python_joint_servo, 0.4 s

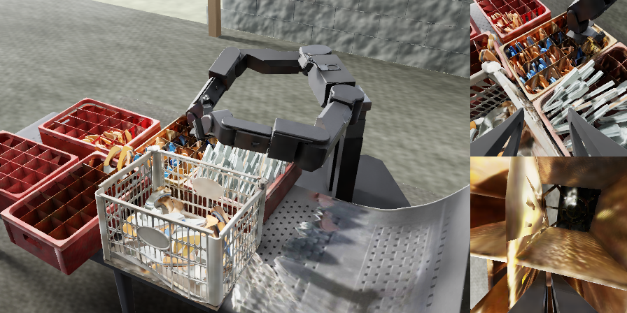R joints -88 9 113 -65 40 76 -57, 487 -103 94, -26 -10 -96, 42 89 -21, 3. L joints 97 -58 -88 73 98 -55 -53, 508 271 369, 29 -69 -67, -94 -34 -7, 49. Camera 540 1632 1198, -8 -82 -56, -99 10 0
right.servo_j([-1.536, 0.161, 1.966, -1.129, 0.704, 1.328, -0.993])
right.gripper.move(0.003)
left.servo_j([1.701, -1.005, -1.529, 1.266, 1.710, -0.962, -0.923])
left.gripper.move(0.049)

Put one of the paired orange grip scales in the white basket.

right.servo_j([-1.675, 0.232, 1.902, -1.201, 0.576, 1.362, -0.989])
right.gripper.move(0.000)
left.gripper.move(0.050)
